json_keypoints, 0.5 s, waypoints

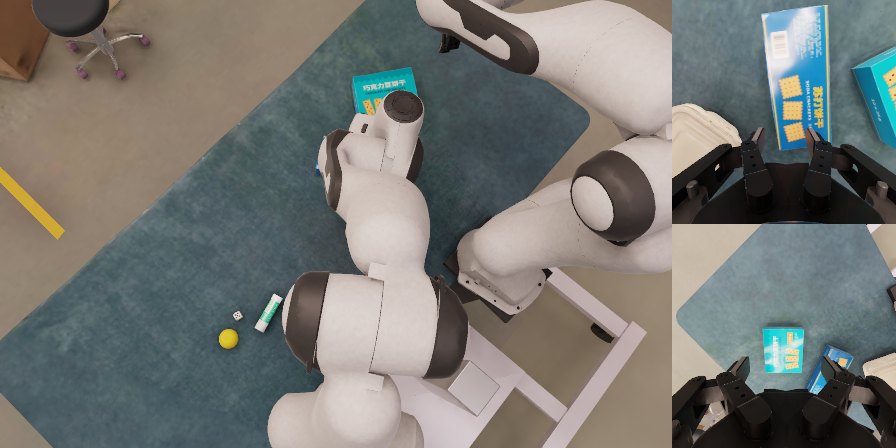R 408 -438 316, 0 0 -100, -81 58 0, 85. L 322 -201 109, 3 1 -100, 43 -90 0, 50. Camera 119 156 1233, 16 -16 -97, -71 -71 0
{"right": {"points": [408.0, -438.1, 436.0, 450.7, -468.7, 316.0, 365.2, -407.8, 316.0]}, "left": {"points": [319.0, -203.1, 229.3, 337.1, -233.0, 109.3, 307.0, -169.8, 109.4]}}

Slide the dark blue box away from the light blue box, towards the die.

{"right": {"points": [407.9, -438.2, 436.1, 450.6, -468.8, 316.1, 365.1, -407.9, 316.0]}, "left": {"points": [272.3, -260.8, 230.8, 290.8, -290.3, 110.7, 254.5, -230.4, 110.9]}}
